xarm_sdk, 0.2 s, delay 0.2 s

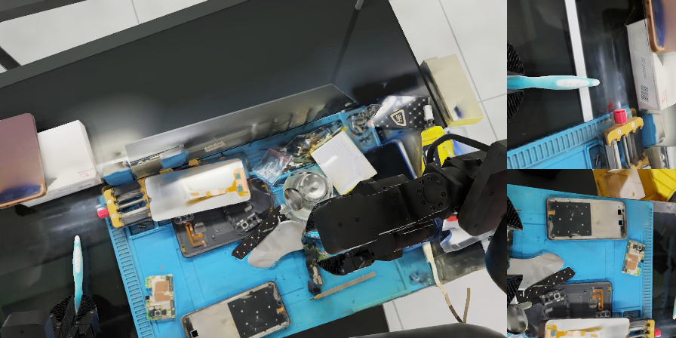R 194 -98 163, -4 48 -88, 100 9 0, 39. L 196 263 32, 61 -9 -79, -14 -99 0, 13. Camera 149 6 946, 20 -5 -98, -24 -97 0
right.set_servo_cartesian([193.6, -97.8, 163.3, -179.9, -29.0, 94.9])
right.set_gripper_position(313)
left.set_servo_cartesian([196.2, 263.4, 31.9, -179.8, -37.9, -8.4])
left.set_gripper_position(102)

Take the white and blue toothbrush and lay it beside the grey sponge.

right.set_servo_cartesian([193.3, -97.8, 163.2, -179.8, -29.0, 94.9])
right.set_gripper_position(325)
left.set_servo_cartesian([196.1, 263.3, 22.1, -179.9, -38.1, -8.4])
left.set_gripper_position(0)
